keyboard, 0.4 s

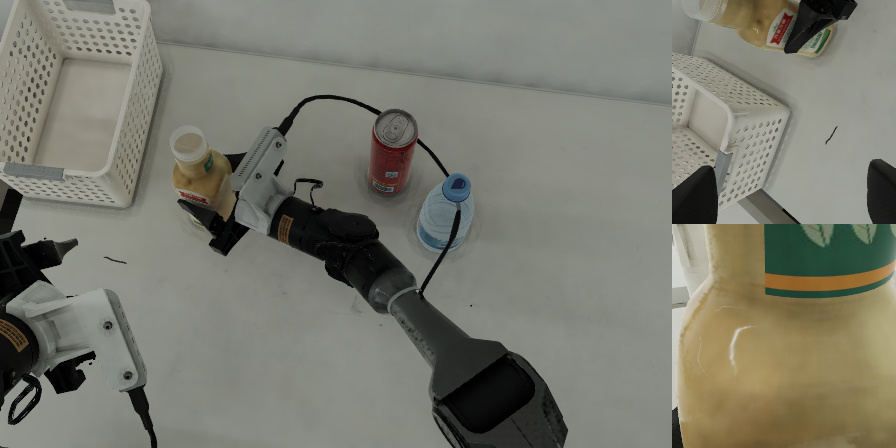R -168 852 378, -85 24 48, 49 0 87, 65. L -243 656 192, 12 76 64, 26 60 -76, 62. Camera 931, 0 93 36, 100 0 0

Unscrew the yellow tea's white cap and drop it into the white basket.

R> d1 r20 s1 k1 l1 x41 L> x1
